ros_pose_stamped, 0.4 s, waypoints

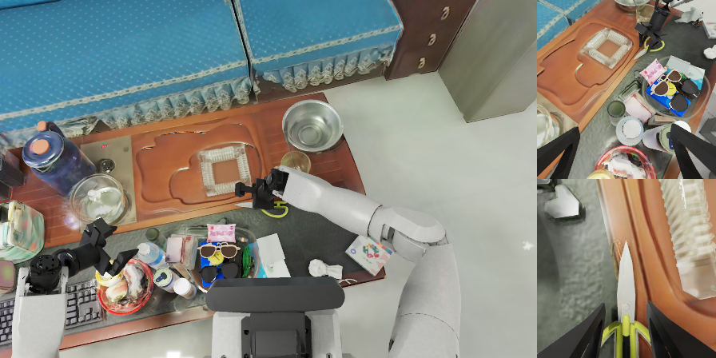R 566 65 31, 1 43 -90, 100 -3 0, 42. L 356 399 320, 52 -52 -67, -70 -71 0, 89. Camera 80 1 1307, 41 1 -91, -2 -100 -2
right_pose: {position: {x: 0.5658, y: 0.0654, z: 0.0313}, orientation: {x: -0.700, y: -0.680, z: -0.155, w: 0.154}}
right_gripper: {position: 0.0415}
left_pose: {position: {x: 0.3564, y: 0.3986, z: 0.3195}, orientation: {x: 0.846, y: -0.348, z: 0.374, w: 0.156}}
left_gripper: {position: 0.0895}

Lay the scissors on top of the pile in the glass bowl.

right_pose: {position: {x: 0.5656, y: 0.0667, z: 0.0112}, orientation: {x: -0.698, y: -0.682, z: -0.155, w: 0.150}}
right_gripper: {position: 0.0425}
left_pose: {position: {x: 0.3563, y: 0.3988, z: 0.3195}, orientation: {x: 0.846, y: -0.348, z: 0.373, w: 0.155}}
left_gripper: {position: 0.0894}
